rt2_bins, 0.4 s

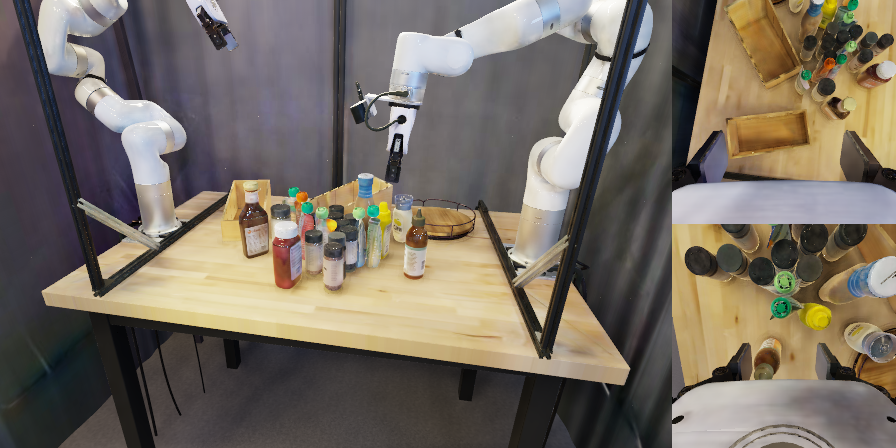R -94 -162 246, -1 10 -99, 100 -3 -1, 64. L 71 296 523, 4 -48 -88, -99 -11 2, 89. Camera -1010 -186 502, 91 16 -39, 17 -98 0

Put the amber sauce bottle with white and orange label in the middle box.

0 102 83 86 110 126 132 121 128 128 128 128 128 128 0
